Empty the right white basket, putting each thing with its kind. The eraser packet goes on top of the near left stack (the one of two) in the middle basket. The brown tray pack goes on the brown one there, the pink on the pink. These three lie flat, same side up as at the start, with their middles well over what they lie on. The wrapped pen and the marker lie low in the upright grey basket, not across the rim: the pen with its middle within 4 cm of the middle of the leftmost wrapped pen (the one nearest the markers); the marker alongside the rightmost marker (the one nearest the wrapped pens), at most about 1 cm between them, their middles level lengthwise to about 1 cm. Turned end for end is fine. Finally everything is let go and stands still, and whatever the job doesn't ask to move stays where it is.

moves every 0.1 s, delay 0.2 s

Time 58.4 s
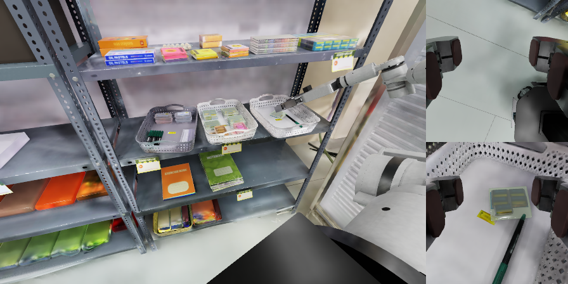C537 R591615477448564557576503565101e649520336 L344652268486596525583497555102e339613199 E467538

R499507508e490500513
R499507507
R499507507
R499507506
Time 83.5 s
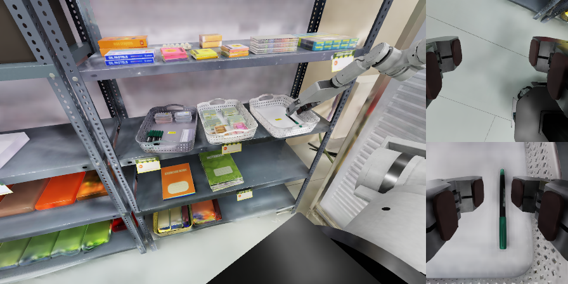C538 R604621469483578560597503523048e639501328 L344652268487596525583497555102e339613199 E467538

R499513502500500500505
R499514501
R500513500
R500509499
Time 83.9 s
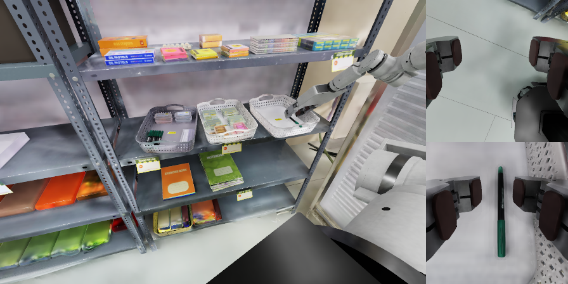C538 R605626470483578561597503523053e640503331 L344652268487596525583497555102e339613199 E467538

R500505499
R500504501500500500485
R499503501500500500486
R499504501500500500485
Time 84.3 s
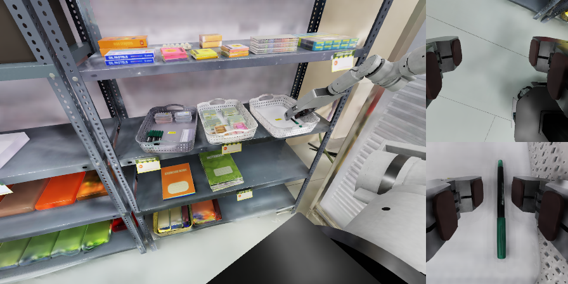C538 R604629470483578561597503523035e640505332 L344652268487596525583497555102e339613199 E467538

R500505502500500500489
R500504500500500500505
R499502500
R500500500
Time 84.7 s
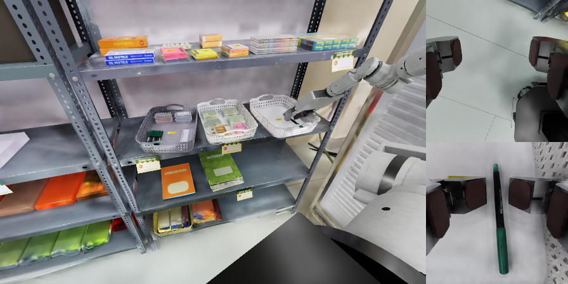C538 R604631471483578561597503523018e640506333 L344652268487596525583497555102e339613199 E467538

hold
R500499500
R500498500
R500495500
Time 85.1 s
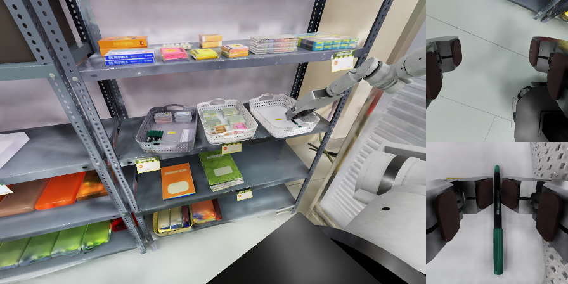C538 R604630471483577561597503523018e640505333 L344652268487596525583497555102e339613199 E467538

R500493500
R500490500
R500487499
R500486499
R502487497
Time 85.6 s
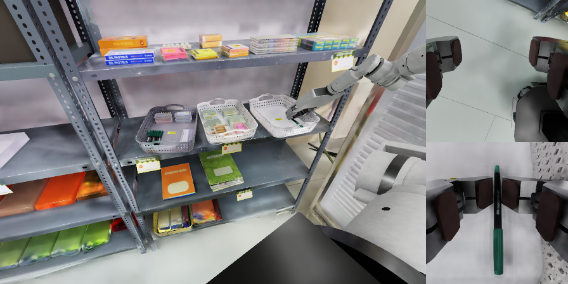C538 R604627470483578561597503523018e640504331 L344652268487596525583497555102e339613199 E467538

R502488495
R502488495
R502489493
R502489492
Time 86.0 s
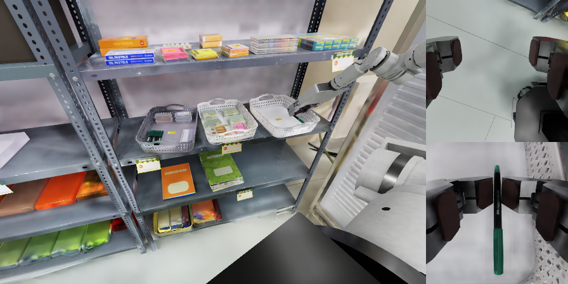C538 R605621469483578561597503523018e639501328 L344652268487596525583497555102e339613199 E467538

R502489493
R503489493
R503489491
R502490492
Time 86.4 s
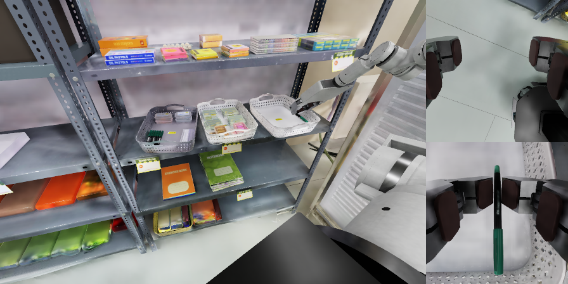C538 R606617465483578561597503523018e640499324 L344652268487596525583497555102e339613199 E467538

R502490492
R503489491
R503490492
R503490492
